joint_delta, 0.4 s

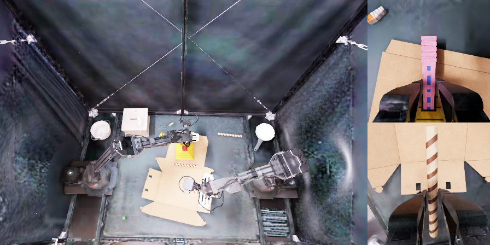R joints 15 -1 14 -5 68 30, -93 -109 161, 3 14 -99, 98 -22 0, 11. L joints 20 39 -19 20 64 -79, 242 -17 34, 34 1 -94, 0 -100 -1, 16. Camera -224 7 1250, 43 -1 -90, 1 -100 2

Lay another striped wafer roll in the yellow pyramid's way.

R399621469528367352489 L500500500499500500484
